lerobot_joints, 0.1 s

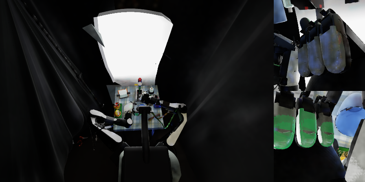R joints 0 -85 59 -32 -73 -51, 405 -101 147, -40 -28 -87, -82 -32 48, 26, tips 49 104 69, 59 60 79, 27 85 -5, 45 78 -12, 57 80 -32. L joints 37 -70 28 105 87 -92, 366 27 110, 37 -87 -33, 92 38 3, 89, tips 30 -132 75, 37 -17 85, 18 -76 6, 34 -76 -8, 49 -75 -21. Camera -171 38 1256, 55 -1 -84, -1 -100 0
{"right_j1.pos": 0.1, "right_j2.pos": -84.8, "right_j3.pos": 59.3, "right_j4.pos": -32.2, "right_j5.pos": -72.6, "right_j6.pos": -51.3, "right_grip.pos": 27, "right_thumb_x.pos": 49.4, "right_thumb_y.pos": 103.7, "right_thumb_z.pos": 68.5, "right_index_x.pos": 58.9, "right_index_y.pos": 59.5, "right_index_z.pos": 78.6, "right_middle_x.pos": 27.1, "right_middle_y.pos": 84.9, "right_middle_z.pos": -4.5, "right_ring_x.pos": 45.0, "right_ring_y.pos": 78.1, "right_ring_z.pos": -12.1, "right_little_x.pos": 56.5, "right_little_y.pos": 80.5, "right_little_z.pos": -31.7, "left_j1.pos": 37.1, "left_j2.pos": -70.4, "left_j3.pos": 27.5, "left_j4.pos": 104.8, "left_j5.pos": 87.0, "left_j6.pos": -91.9, "left_grip.pos": 94, "left_thumb_x.pos": 30.4, "left_thumb_y.pos": -132.4, "left_thumb_z.pos": 75.2, "left_index_x.pos": 36.6, "left_index_y.pos": -17.2, "left_index_z.pos": 85.1, "left_middle_x.pos": 18.4, "left_middle_y.pos": -76.0, "left_middle_z.pos": 5.5, "left_ring_x.pos": 33.6, "left_ring_y.pos": -75.5, "left_ring_z.pos": -7.9, "left_little_x.pos": 48.5, "left_little_y.pos": -75.3, "left_little_z.pos": -21.1}

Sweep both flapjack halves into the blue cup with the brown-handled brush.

{"right_j1.pos": 2.0, "right_j2.pos": -92.3, "right_j3.pos": 62.2, "right_j4.pos": -33.4, "right_j5.pos": -84.6, "right_j6.pos": -53.7, "right_grip.pos": 34, "right_thumb_x.pos": 49.4, "right_thumb_y.pos": 102.9, "right_thumb_z.pos": 68.3, "right_index_x.pos": 58.8, "right_index_y.pos": 60.4, "right_index_z.pos": 78.3, "right_middle_x.pos": 27.1, "right_middle_y.pos": 84.9, "right_middle_z.pos": -4.5, "right_ring_x.pos": 45.0, "right_ring_y.pos": 78.1, "right_ring_z.pos": -12.1, "right_little_x.pos": 56.5, "right_little_y.pos": 80.5, "right_little_z.pos": -31.7, "left_j1.pos": 37.1, "left_j2.pos": -70.4, "left_j3.pos": 27.5, "left_j4.pos": 104.8, "left_j5.pos": 87.0, "left_j6.pos": -91.9, "left_grip.pos": 100, "left_thumb_x.pos": 30.6, "left_thumb_y.pos": -131.9, "left_thumb_z.pos": 75.3, "left_index_x.pos": 36.7, "left_index_y.pos": -17.8, "left_index_z.pos": 85.0, "left_middle_x.pos": 18.4, "left_middle_y.pos": -76.0, "left_middle_z.pos": 5.5, "left_ring_x.pos": 33.6, "left_ring_y.pos": -75.5, "left_ring_z.pos": -7.9, "left_little_x.pos": 48.5, "left_little_y.pos": -75.3, "left_little_z.pos": -21.2}
